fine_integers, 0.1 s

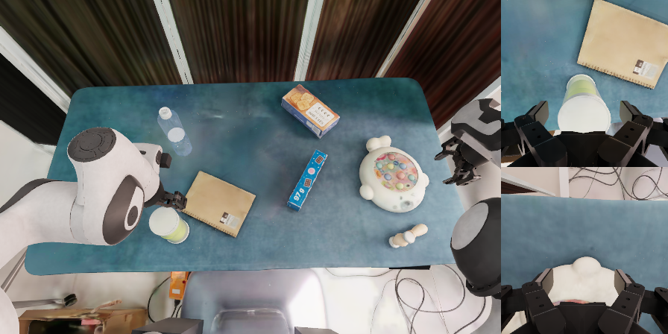R 575 -587 87, -1 12 -99, -99 -12 0, 72. L 377 231 195, -1 -1 -100, -5 -100 1, 85. Camera 199 -22 869, 41 4 -91, 7 -100 -2
57500,-58745,8702,-22812,20315,1401,7160,37746,23128,19520,31352,-801,-77,8459

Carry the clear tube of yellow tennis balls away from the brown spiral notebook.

57511,-58752,8703,-22818,20314,1422,7157,37783,23223,17641,31378,-829,-105,8476
